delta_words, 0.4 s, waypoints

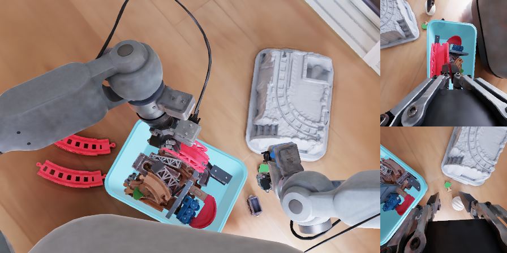R 201 1058 160, -2 95 30, 97 -6 25, 51. L -27 955 192, 23 94 -27, -43 -15 -89, 3. Camera 1203, 0 97 25, 100 0 0

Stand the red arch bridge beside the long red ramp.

R left 82 up 104 near 61 tipnear 13 cw 21 tipleft 11 open 1 L left 106 up 2 away 116 tipaway 11 ccw 4 tipright 18 close 3
